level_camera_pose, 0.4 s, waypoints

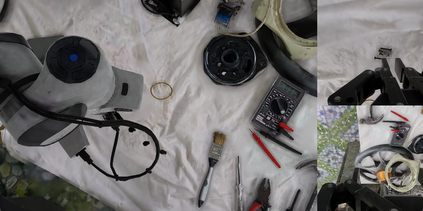R 299 500 -47, 20 90 40, -89 0 45, 88. L -117 837 166, -1 100 0, -61 0 79, 17. Camera 886, 0 98 20, 100 0 0
R575625238520590540411500545088 L471709291499600500439500579017

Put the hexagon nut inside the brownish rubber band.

L471717292500600500439500579016
